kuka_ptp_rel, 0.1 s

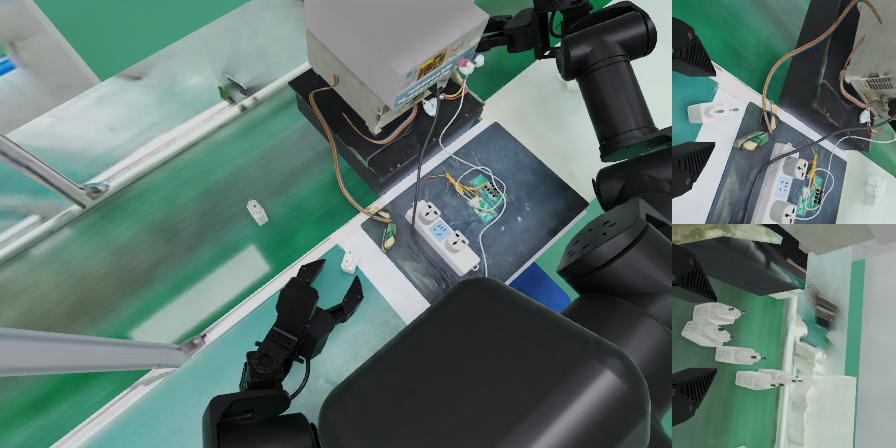R joints -6 -55 -23 -67 -23 33 49, 520 -679 93, 78 11 -62, 14 -99 0, 63. L joints 6 23 -40 -156 -19 77 -42, 259 -67 101, 32 -72 -61, -91 -41 0, 63. Camera 145 29 776, 27 -22 -94, -63 -78 0

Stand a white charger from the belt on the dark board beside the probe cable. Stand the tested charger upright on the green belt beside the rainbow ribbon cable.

R: PTP_REL {A1 -0.61, A2 0.29, A3 0.47, A4 0.20, A5 0.16, A6 0.12, A7 -0.62}
R: GRIP(57.7)
L: PTP_REL {A1 0.15, A2 -0.35, A3 -0.20, A4 0.98, A5 0.02, A6 -0.86, A7 0.50}
L: GRIP(62.3)
